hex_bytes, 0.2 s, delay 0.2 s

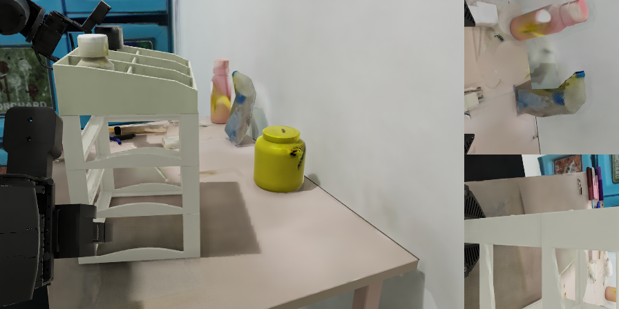R -199 330 514, -10 55 83, 99 0 13, 24. L -193 238 1019, 79 57 22, 24 3 -97, 108. Camera 374, 1 37 93, 100 -2 0

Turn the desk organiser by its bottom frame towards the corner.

800800800800800800FF5800800800800800800000
